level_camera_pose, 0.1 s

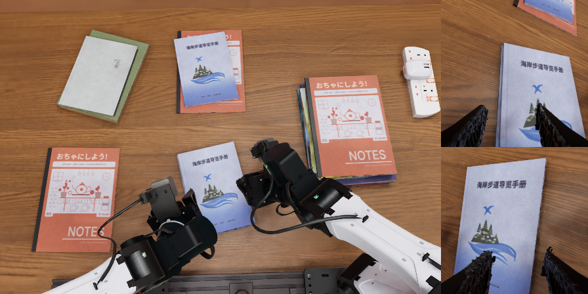R 65 816 195, -49 81 32, 85 38 35, 41. L -86 815 159, 6 65 76, 91 -35 22, 42. Camera 897, 0 95 32, 100 0 0
R516704299451581532585538535041 L479704290506565576591465522042

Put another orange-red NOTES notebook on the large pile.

R515700300448578534584540536041 L480701291507563577590463522041
